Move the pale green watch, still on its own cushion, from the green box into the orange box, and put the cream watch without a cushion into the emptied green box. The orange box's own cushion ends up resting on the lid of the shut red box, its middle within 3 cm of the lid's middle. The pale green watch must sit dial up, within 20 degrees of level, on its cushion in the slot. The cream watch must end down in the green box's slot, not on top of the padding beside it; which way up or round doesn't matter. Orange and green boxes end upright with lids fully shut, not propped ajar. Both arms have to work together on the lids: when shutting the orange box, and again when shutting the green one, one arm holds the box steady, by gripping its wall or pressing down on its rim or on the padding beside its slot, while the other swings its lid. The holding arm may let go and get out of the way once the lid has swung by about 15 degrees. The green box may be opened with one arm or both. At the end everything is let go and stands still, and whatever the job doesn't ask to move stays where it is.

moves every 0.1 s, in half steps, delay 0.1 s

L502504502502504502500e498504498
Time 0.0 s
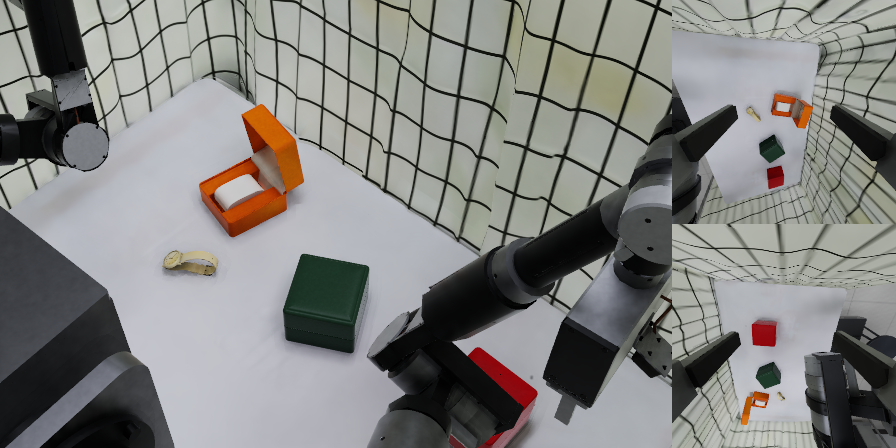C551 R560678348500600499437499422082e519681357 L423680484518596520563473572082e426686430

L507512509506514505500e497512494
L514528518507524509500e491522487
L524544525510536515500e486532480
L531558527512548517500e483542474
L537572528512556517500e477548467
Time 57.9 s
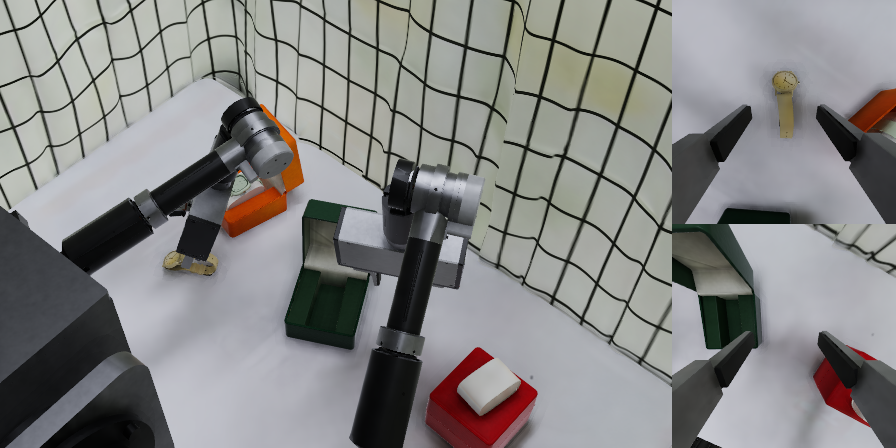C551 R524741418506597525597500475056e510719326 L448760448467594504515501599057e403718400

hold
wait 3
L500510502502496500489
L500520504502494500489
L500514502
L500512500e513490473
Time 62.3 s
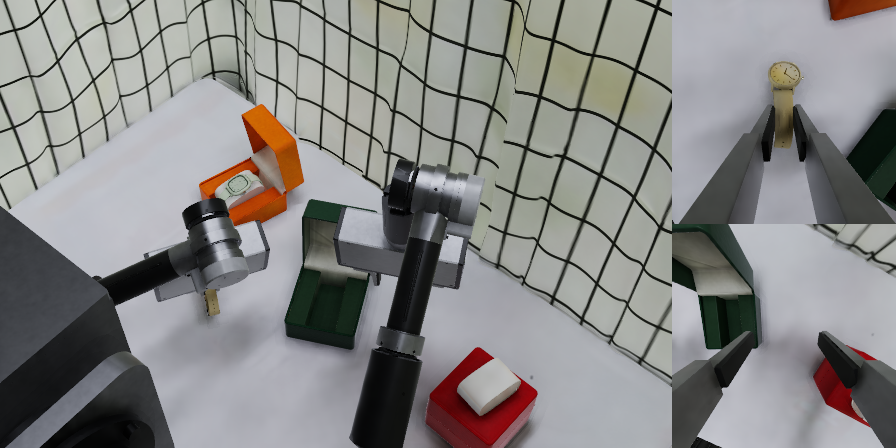C551 R524741418506597525597500475056e510719326 L456761430488594531593500536014e388726384

hold
L498508498
L496518496
L496520496
L498520498e495498473
L500516498e497496472
L499514494
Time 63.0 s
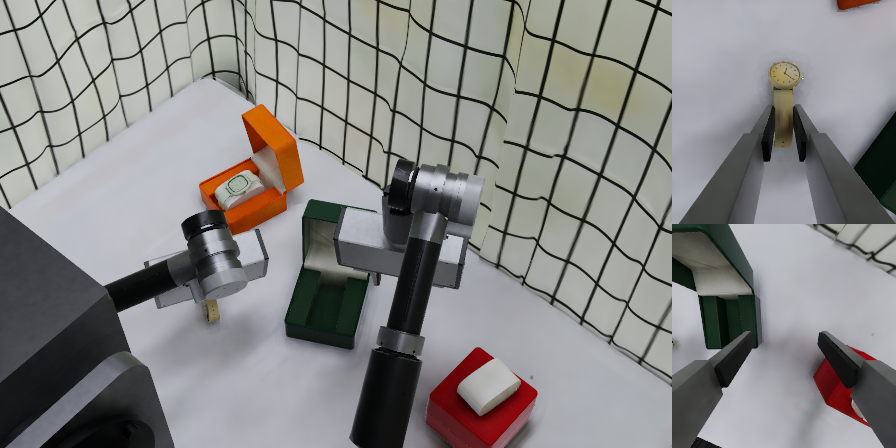C551 R524741418506597525597500475056e510719326 L456766430488594532594500535014e386727382

L500508500500500500514
L500502500500500500513
hold
hold
hold
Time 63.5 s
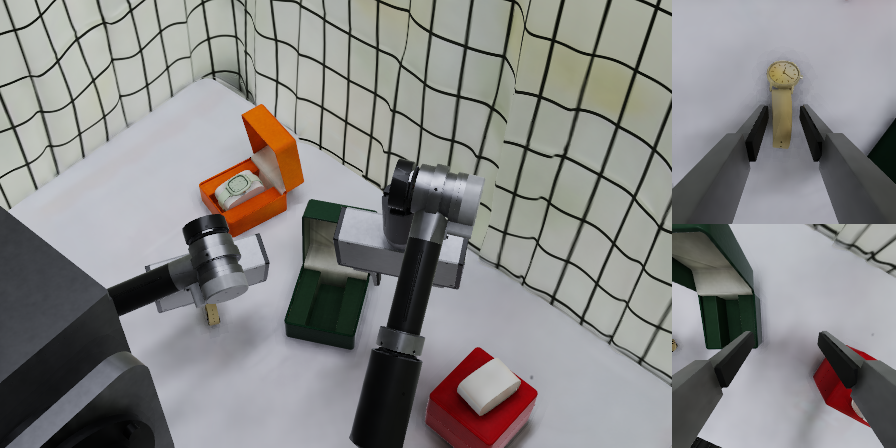C551 R524741418506597525597500475056e510719326 L456767429488594532594500535027e386726380

hold
L500490500
L500478500
L500474502
L502476502
L504476504500500500473
L504474504500500500473
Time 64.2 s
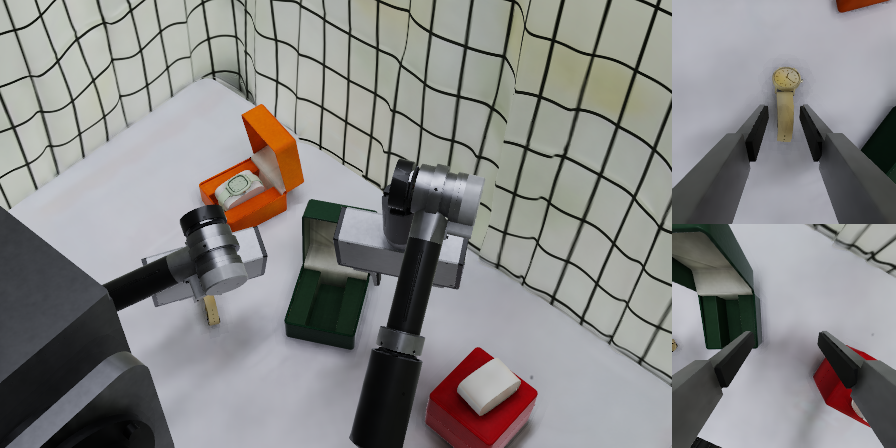C551 R524741418506597525597500475056e510719326 L455761429488594531594501535001e388726380

L502486502
hold
hold
hold
L502496504500502500500e500500502
L502490518500506500500e505500509
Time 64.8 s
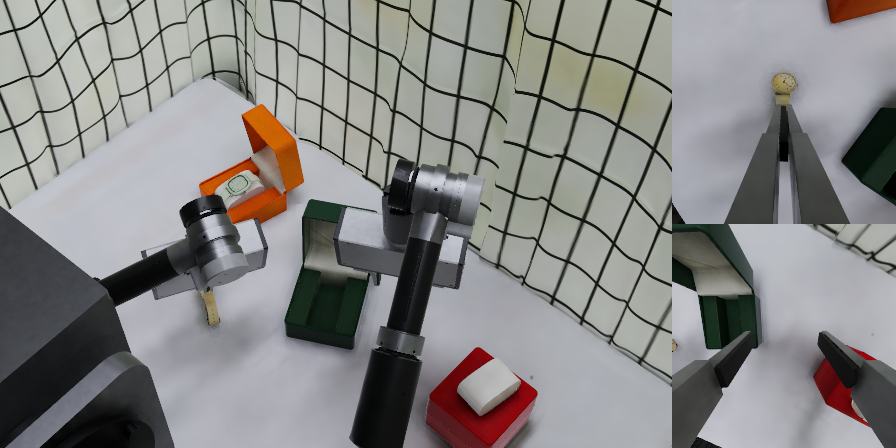C551 R524741418506597525597500475056e510719326 L456759430488594531594500535000e390725382

L502484534498510502500e510498519
L501476548496516502500e517496528
L502466562496520502500e522494537
L503460571494522501500e528490543
L502454577494524501500e529486545
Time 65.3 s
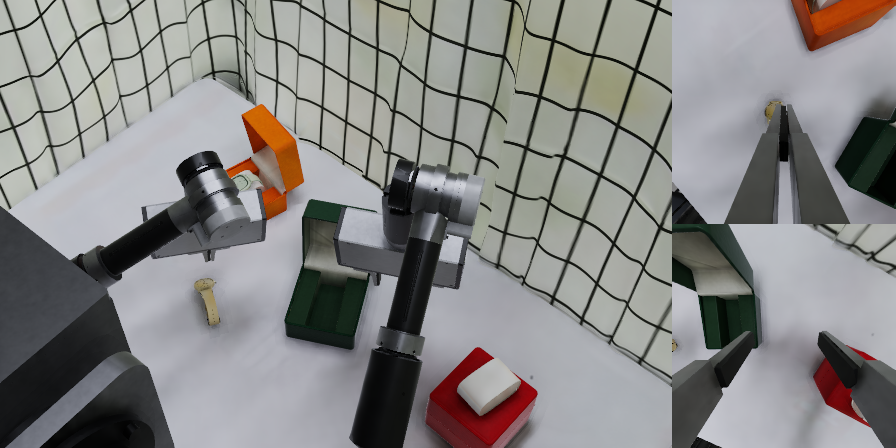C551 R524741418506597525597500475056e510719326 L457752444492595529598503517000e394723389

L500450578496526500500e529484547
L500446578496526498500e529484549
L498444576496526498500e531480549
L498444572496526498500e529480547
L497448564496524496500e526480543
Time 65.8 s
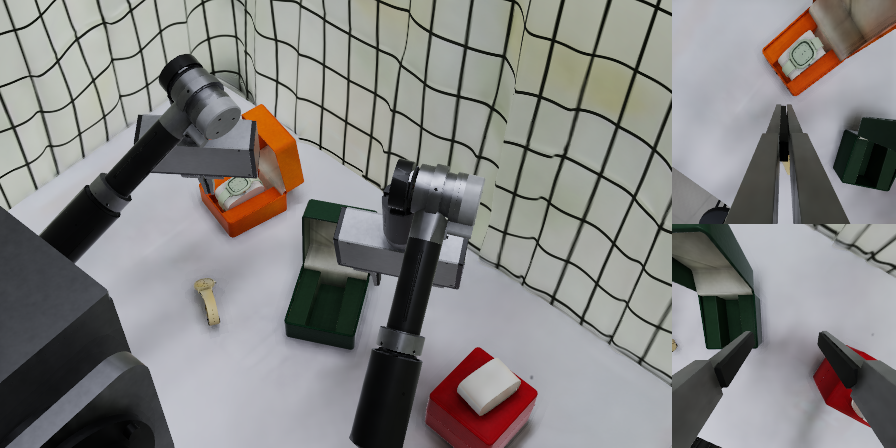C551 R524741418506597525597500475056e510719326 L456738464499597526599503490000e401719401

L496452556498522496500e520482536
L495460544500518496500e515484530
L497470532500514496500e510490521
L498484518500508498500e507494513
L499494508e504498504
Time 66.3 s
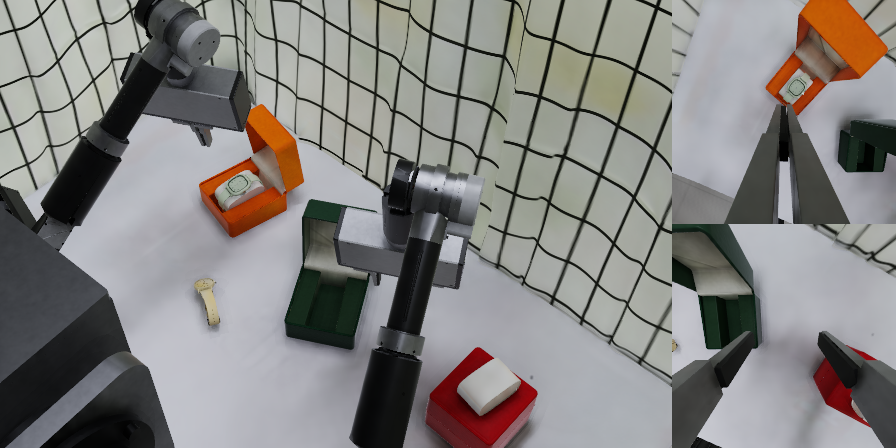C551 R524741418506597525597500475056e510719326 L455729474506597525597500475000e405716408

hold
hold
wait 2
R481500510500494500500e500498504
R430504535502480500500e495492514
R373512557502466500500e491486525
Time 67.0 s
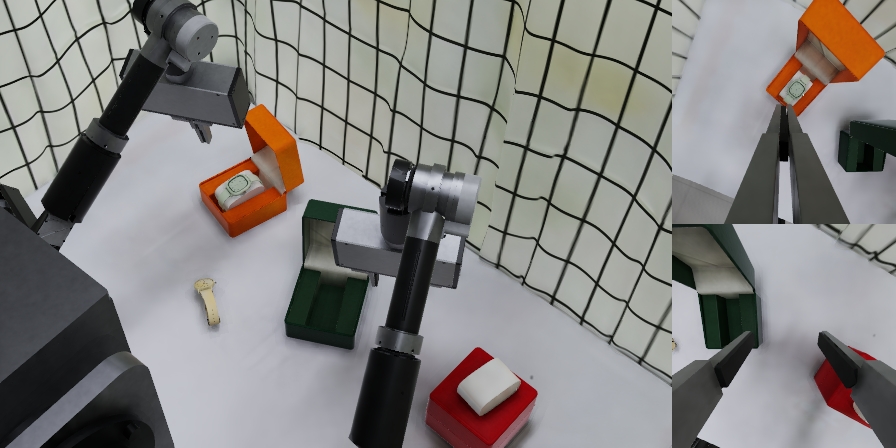C551 R518742421505596526598500481056e509718328 L455729474506597525597500475000e406715409

R327522562502456500500e488478535
R306534550500452500500e488474539
R308550528496452498500e488472541
R332558507492458495500e488470539
R368560492490466495500e490472535
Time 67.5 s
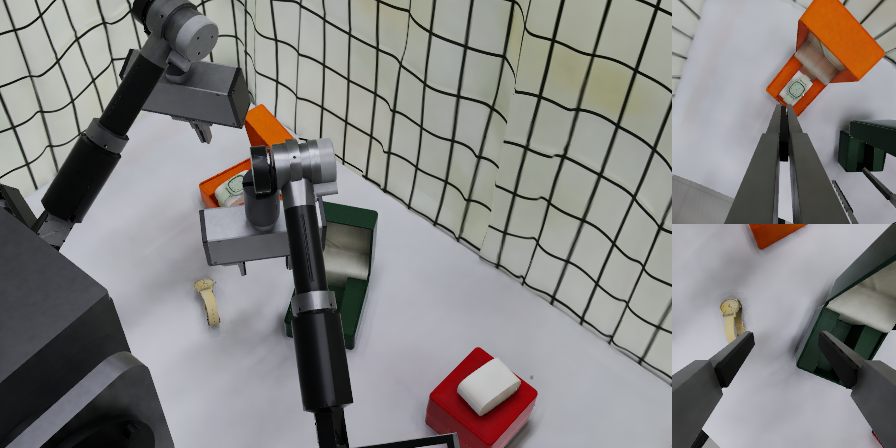C551 R469753431493597524597501524056e507712336 L455729474506597525597500475000e406715409

R411552489492476495500e493478525
R453532491496488498500e497488514
R484510496e500496504
hold
hold
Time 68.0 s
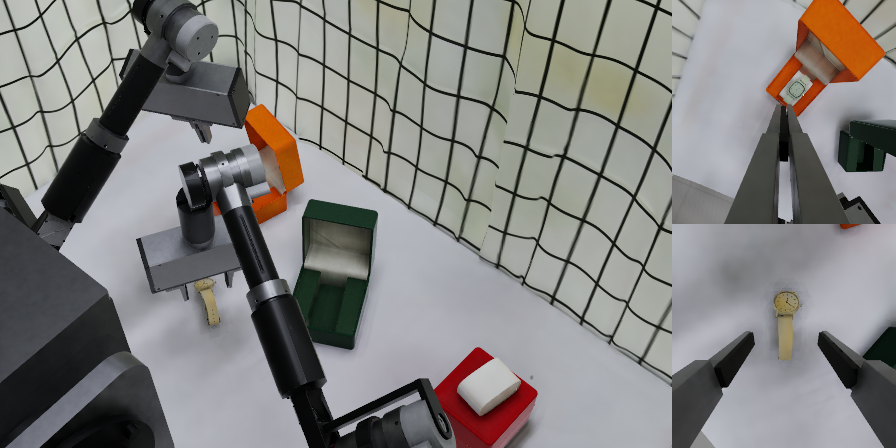C551 R456760430492598520594501535056e505709341 L455729474506597525597500475000e406715409

hold
hold
R500510502500504500490
R498522502500506500490
R498524500
R500524498
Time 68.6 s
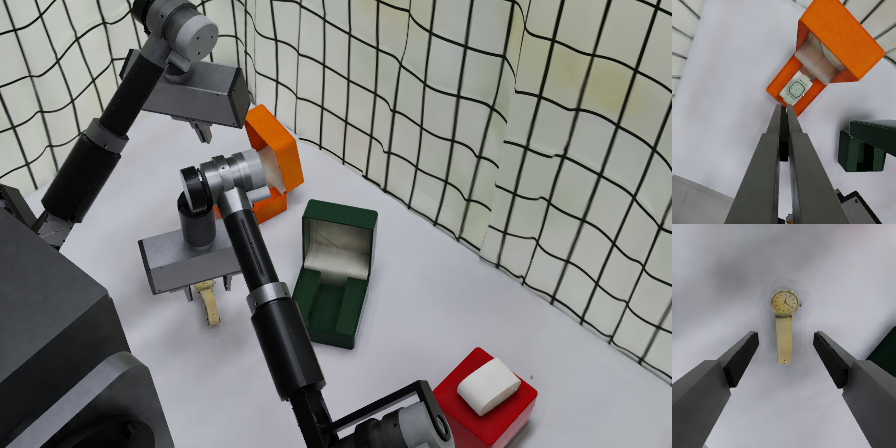C551 R456763430492598520595501532048e505709340 L455729474506597525597500475000e406715409

R500520498
R500516500
R500510500500500500460
R500504498500500498460
R500500500500500498487
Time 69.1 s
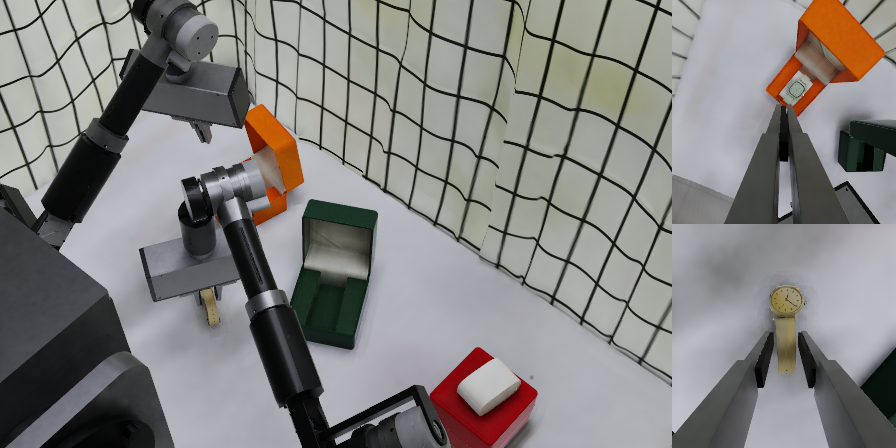C551 R455767430493598520595500532014e504710339 L455729474506597525597500475000e406715409

R500500500500500500494
R500500500500500500495
R500500500500500500495
R500490500
R500480500
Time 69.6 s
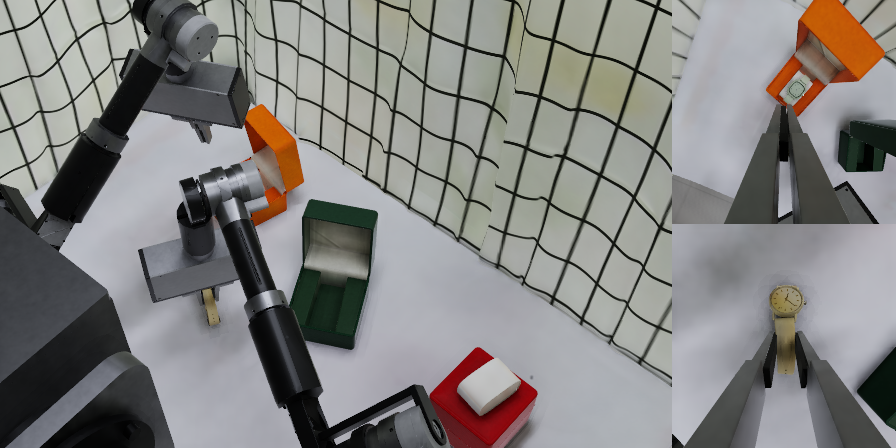C551 R455767430493598520595500532014e504710340 L455729474506597525597500475000e406715409

R500476500
R500474500
R500476500
R500476502
R500474502
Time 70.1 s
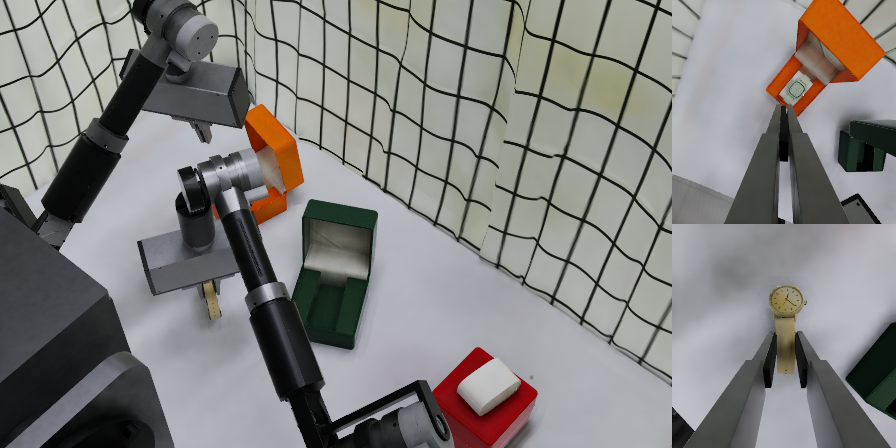C551 R456761430494598520595500532014e505709341 L455729474506597525597500475000e406715409

R498474502
R500476502
R500476500
R500484500
R498496502
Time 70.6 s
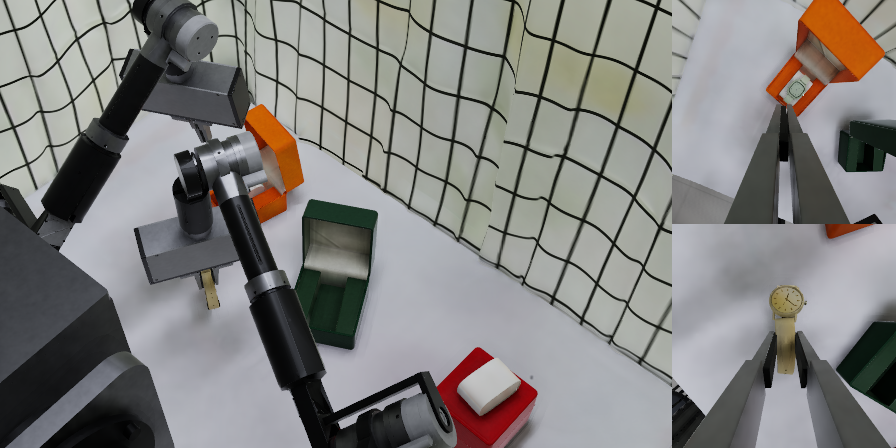C551 R456755430494598520595500532014e506707342 L455729474506597525597500475000e406715409

hold
hold
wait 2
R524498501500510500490e510502497
R585494497498532502490e536512484
R650490488498556502490e560522466
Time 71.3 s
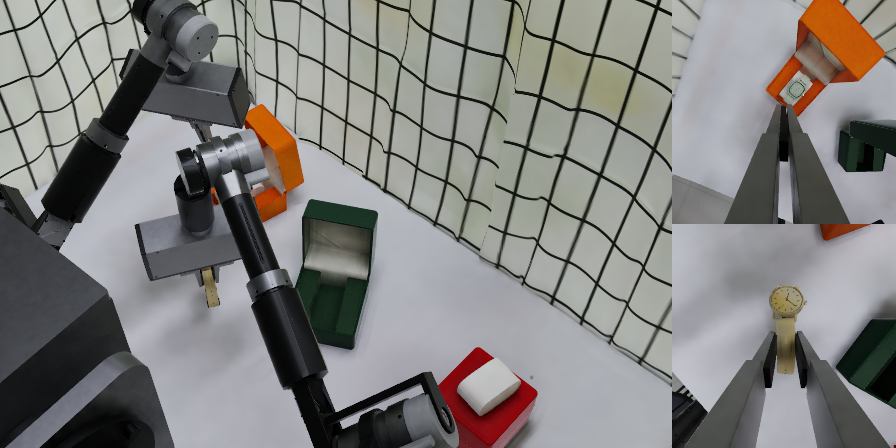C551 R463753429495598520598501522014e509708340 L455729474506597525597500475000e406715409

R683488477500568500490e573524455
R672486472500562498490e569520455
R617490478500542498490e546512469
R547498491502516500490e518506486
R508500499
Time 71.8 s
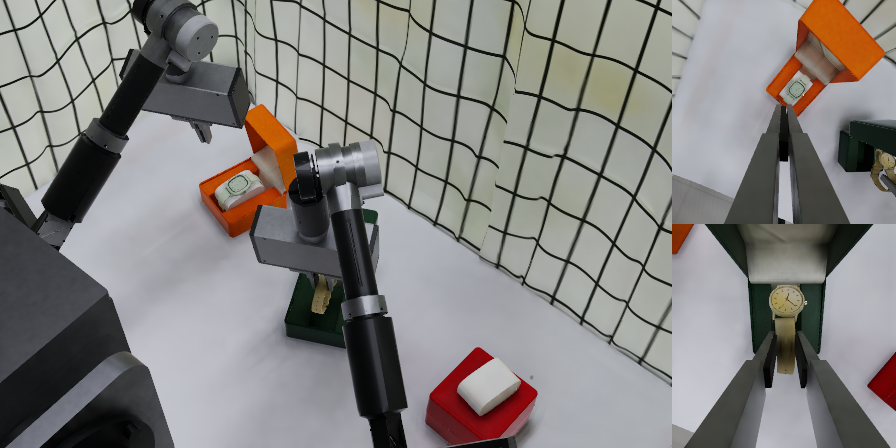C551 R499751424505598520597500476014e522712333 L455729474506597525597500475000e406715409

hold
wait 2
R500512502
R500522504
R499526506
R499526506
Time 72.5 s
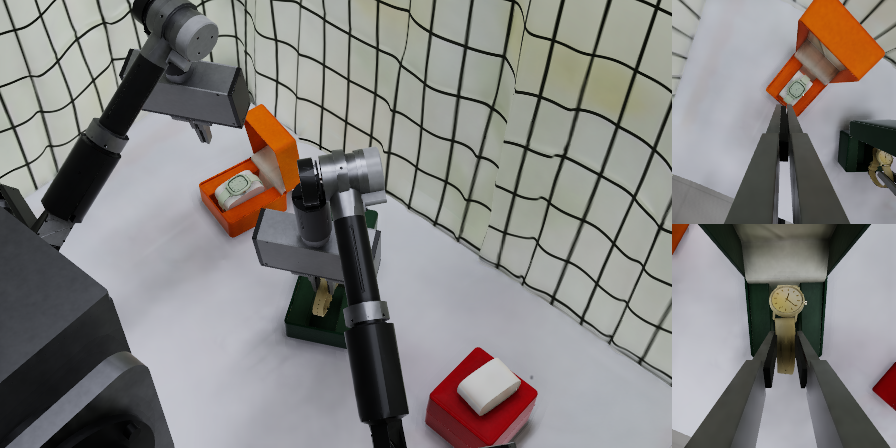C551 R498754425504598521597501476014e522713332 L455729475506597525597500475000e406715409

R500526504
R500526504
R500516502e510496501
R500514500e512496501
R504516500
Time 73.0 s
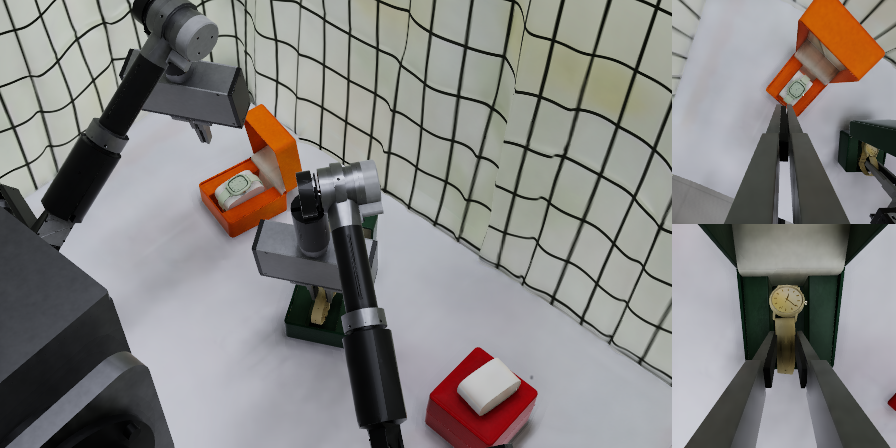C551 R497760426504598521597501477014e522714331 L455729475506597525597500475000e406715409

R502516500
R500514500
R498514498
R500510500
R500504500500500500514
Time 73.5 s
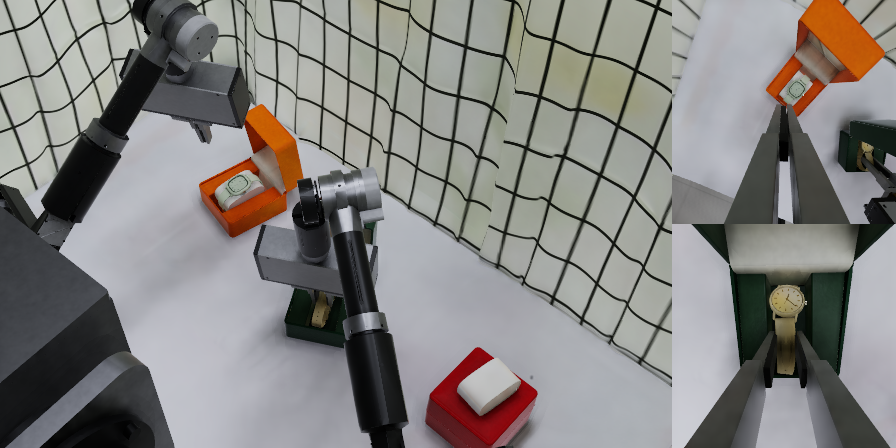C551 R498763427504598521597501477014e522714330 L455729475506597525597500475000e406715409

R500502500500500500514
hold
hold
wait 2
R500490500
R500482500
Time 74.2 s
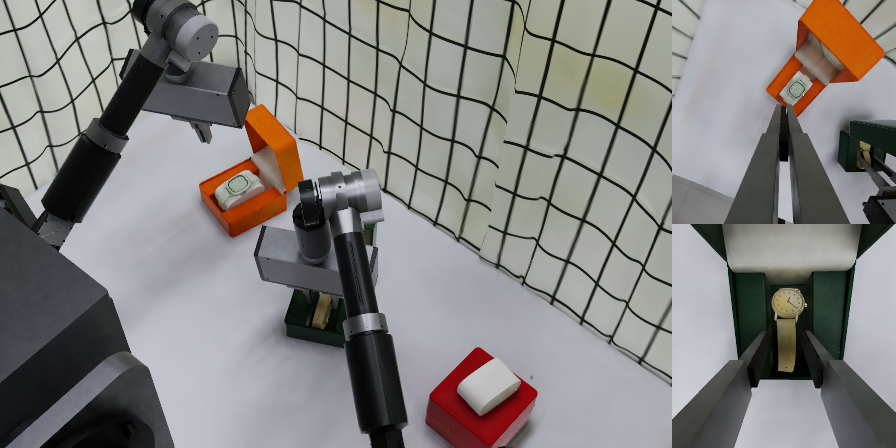C551 R498763426504598520597501477028e522714330 L455729475506597525597500475000e406715409

R500480500e515488510
R500480500e517488510
R504480496500500498473
R503482492500500500473
R500490496
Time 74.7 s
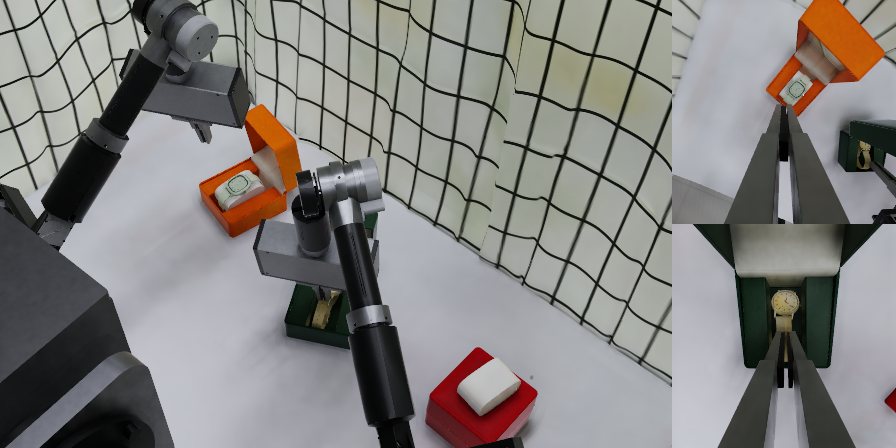C551 R498758425505598520597500477000e524712332 L455729475506597525597500475000e406715409

hold
hold
hold
R497444526504508498500e491478529
R489340565513524495500e471436581
R479318566517526496500e465428587
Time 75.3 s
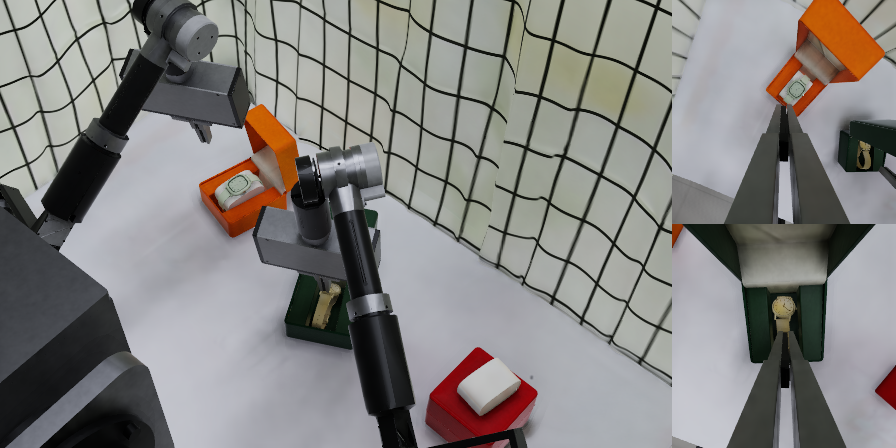C551 R498743431508597522595499467000e524709336 L455729475506597525597500475000e406715409

R483408532510510497500e482462542
R493484507
hold
hold
hold
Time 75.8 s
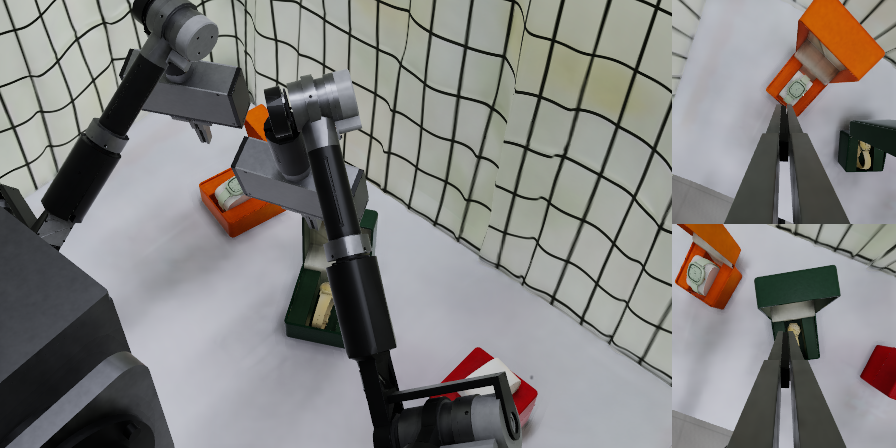C551 R495730436510596527593500464000e520700346 L455729475506597525597500475000e406715409

R507502515500502500500e497494506
R521508552504508500500e492480519
R535516586506512499500e487468531
R543522593504512496500e482460536
R540520581504510496500e483462532
R527514549502506498500e488476521
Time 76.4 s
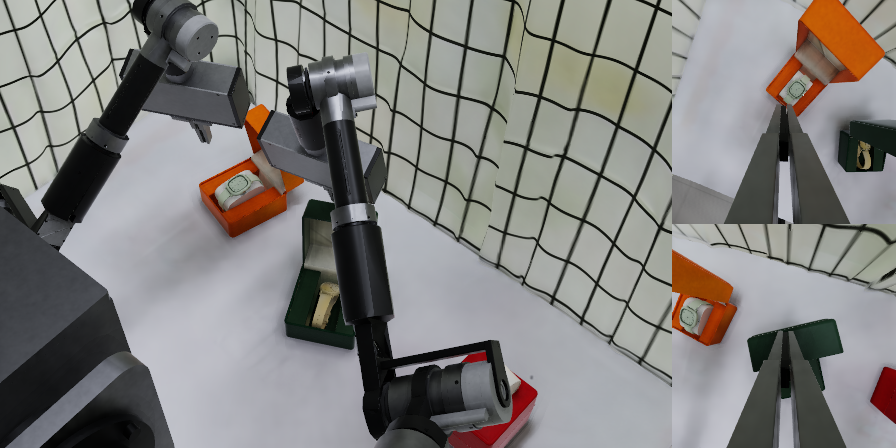C551 R505735455515594530589500454000e517695351 L455729475506597525597500475000e406715409

R508504517e495490508
hold
hold
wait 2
L486506503510500501500e477518492
L456516499534502502500e421558470
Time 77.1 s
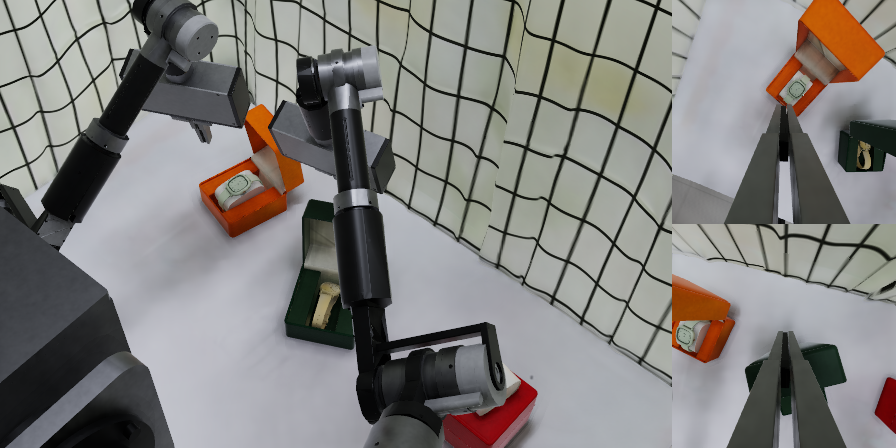C551 R506736458516594530588500453000e516692353 L454728476507596529597500475000e402718407

L440520478548508501500e374578451
L455516465536512500500e392560457
L480510478512506501500e450524479
L494504495
hold
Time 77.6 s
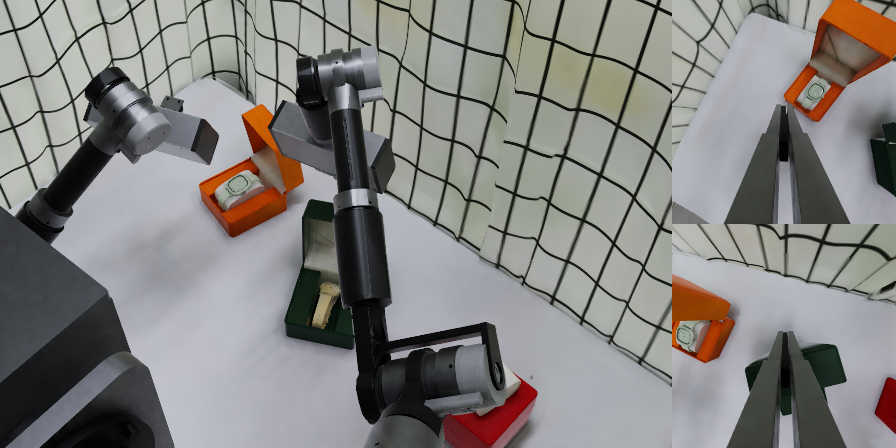C551 R506736458516594530588500453000e516692353 L446731471509586550595507471000e385728400

hold
hold
L510506497504502498500e492504495
L538520486510506497500e484508484
L572536463519512496500e473512473
L599554436523518494500e464516464
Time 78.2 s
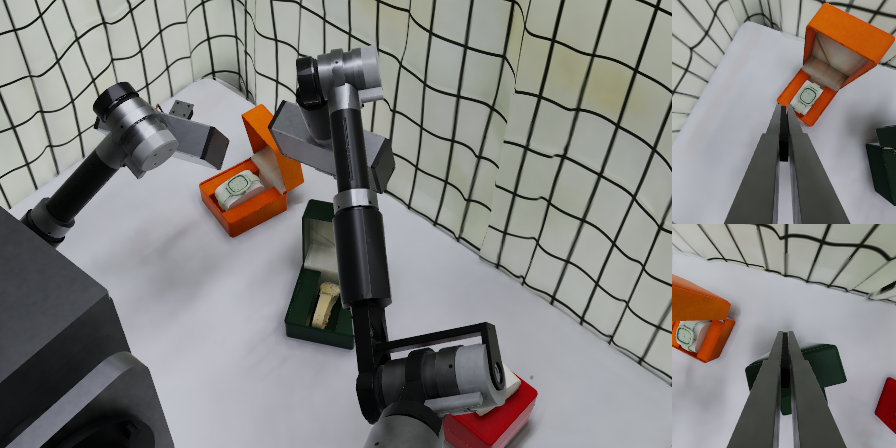C551 R506736458516594530588500453000e516692353 L454734469514581557594507468000e381729397

L615570403523526490500e456516459
L618578374522532486500e450516457
L606580350516536486500e452512457
L587576344509536487500e458508463
L560562366503528488500e467506472
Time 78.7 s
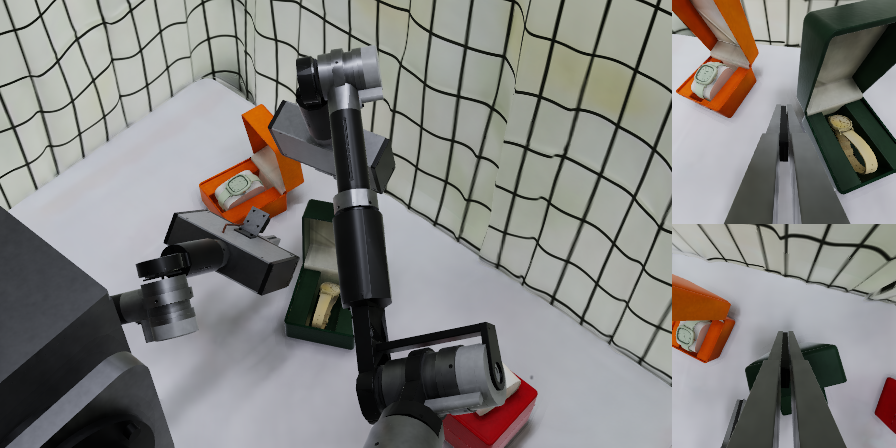C551 R506736458516594530588500453000e516692353 L485753435542566562582501443000e371733388

L531538415501518494500e480502484
L509516467500506498500e493500493
L500504496
hold
hold
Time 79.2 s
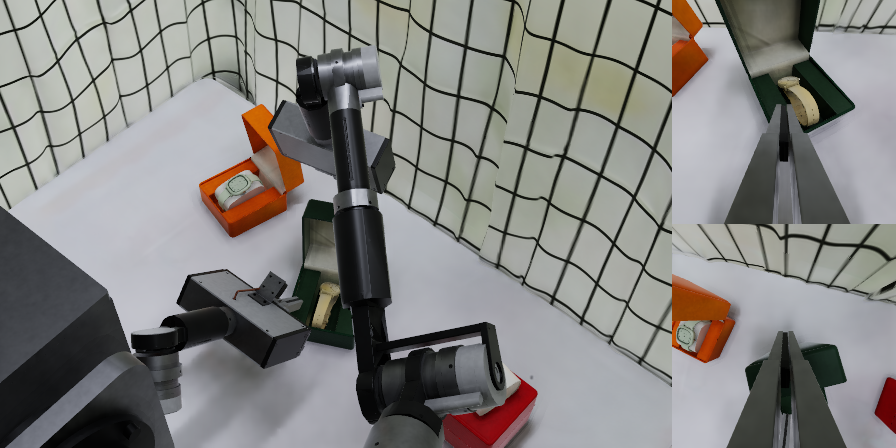C551 R506736458516594530588500453000e516692353 L489758423549565559577499436000e366733385

hold
L500508500
L498516502
L498510502
L500510502
L500514502
L498512500
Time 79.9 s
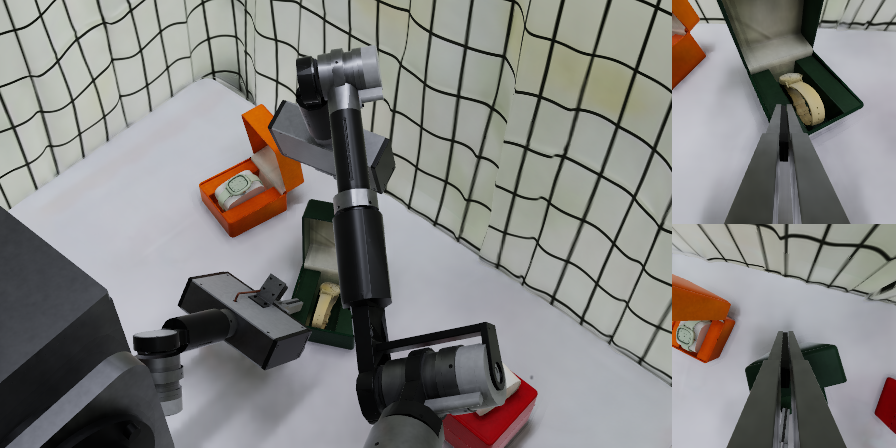C551 R506736458516594530588500453000e516692353 L489762424549565559577499437000e366734385

R500506500 L500508500
R498512502 L500506500
R498512504 L500504500
R498508502 L500504500
R498508500
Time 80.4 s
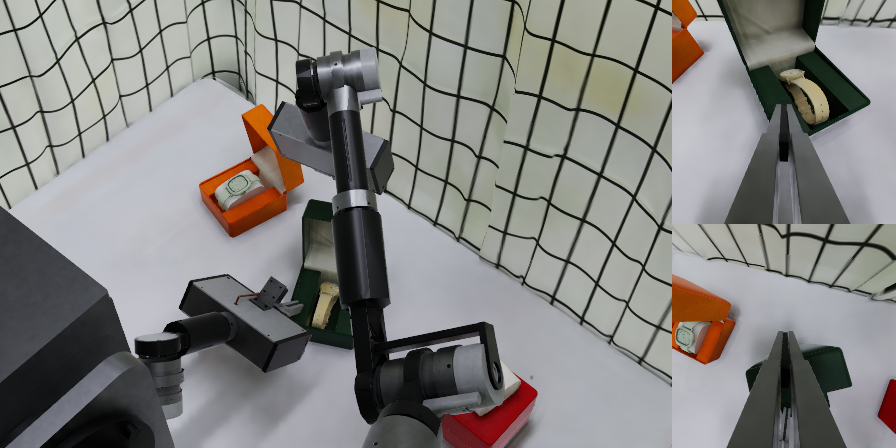C551 R506737458515594530588500453000e515692353 L489763424549564559577499437000e366734385

R500508500 L500502500
R500508500 L500504500
R500508500 L498504500
R500508498
R500506498 L500504500
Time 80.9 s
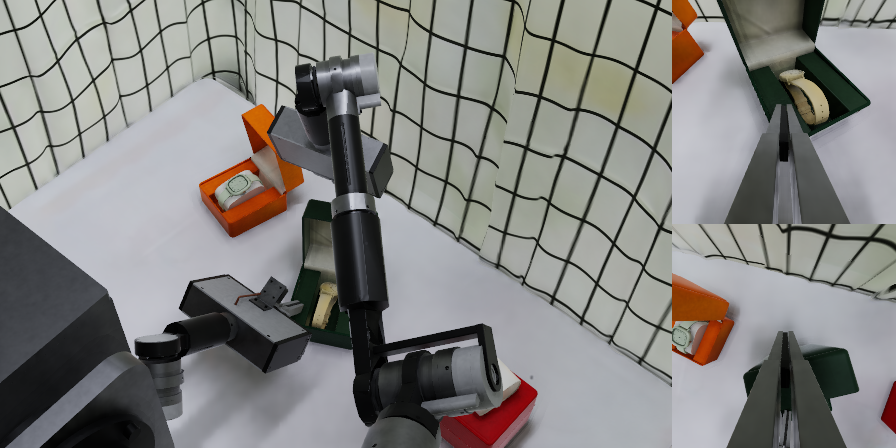C551 R506739458515594530588500453000e515693353 L489763424549564559577499437000e366734385

R500504500
R500504500 Le499498490
R500506500 L500504500e499498490
R498506500 L498504498
R500506500 L500502500
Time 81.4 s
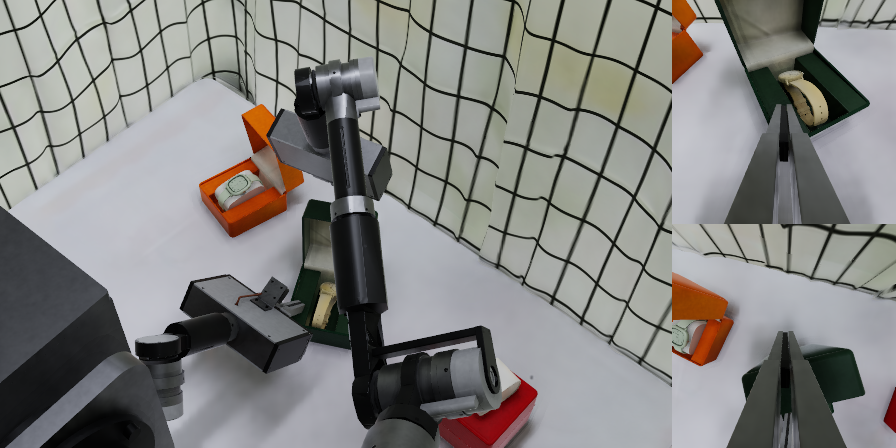C551 R506741458515594530589501453000e515693352 L489763424549563559577499436000e365734385

R500504500 L500504500
R500504500
R500506500
R500506498e492508495 L500504500
R500506498 L500504500
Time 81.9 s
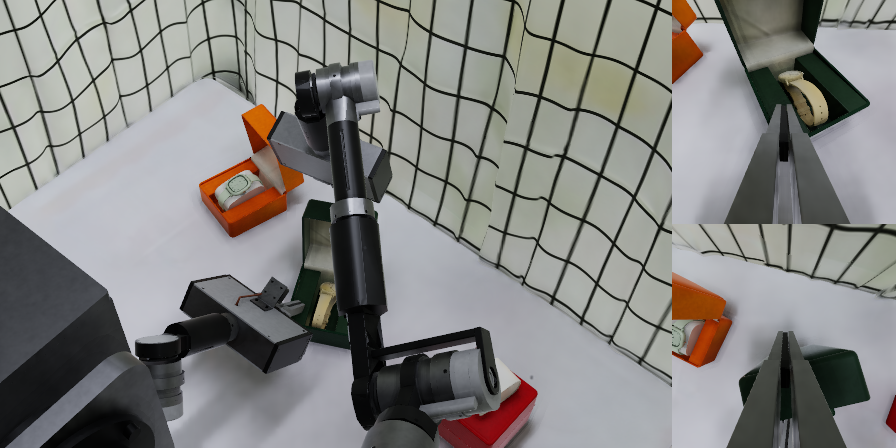C551 R506742458516594530588500453000e515694352 L489763424549563560577499436000e365734385

R498506500
L500504500
hold
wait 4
R498500496
R497498490
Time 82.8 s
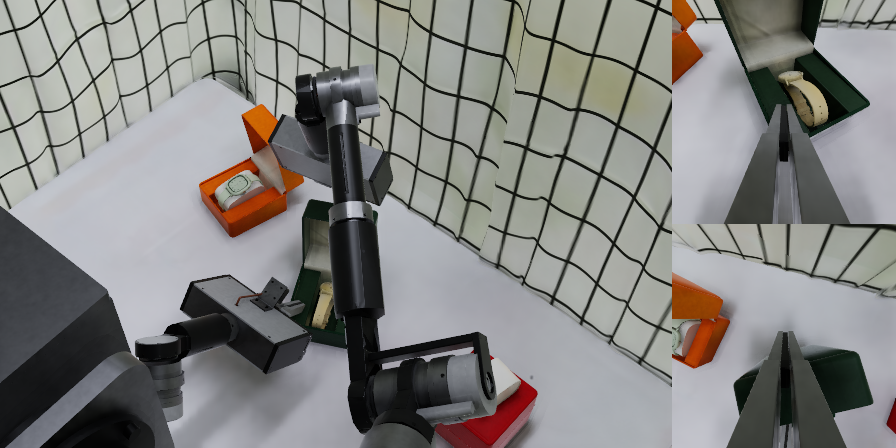C551 R506743458516594530588500453000e514695351 L489763424550563560577499436000e365734385

R496494483
R494490479
R496490479
R496492479
R496492479
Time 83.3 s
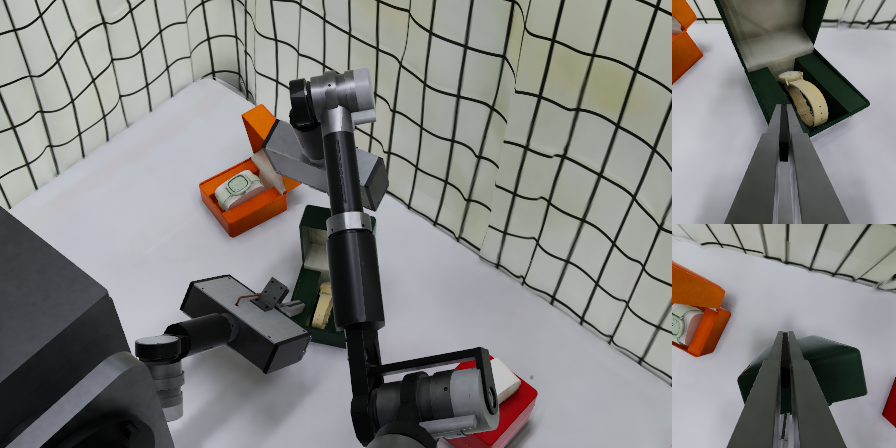C551 R504740453515594530589500454000e515698349 L489763424550563560577499436000e365734385

R496492479
R496494479
R494496479
R495496485 L500492498
R497498490 L500480498
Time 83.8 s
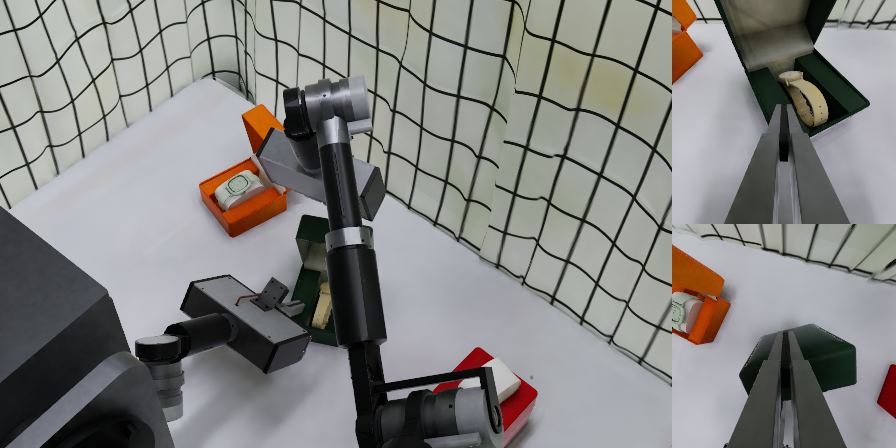C551 R503739448515594530589500454000e516701346 L489763424550563559577499436000e365734385

R497498488 L496478496
R497498488 L493478493
R497498490e515502493 L491480487
R497500490e515502493 L490482485
R501500488 L488482485
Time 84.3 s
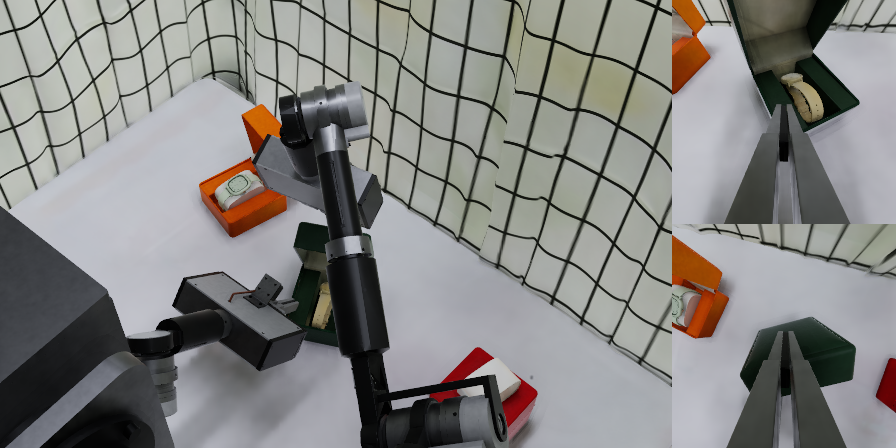C551 R502738444516594530589500454000e517702344 L486758422549564559578499437000e365733383

R499500488 L488482485
R497500490 L488482483
R497500490 L488482483
R497500488 L488482483
R497500488 L488482485
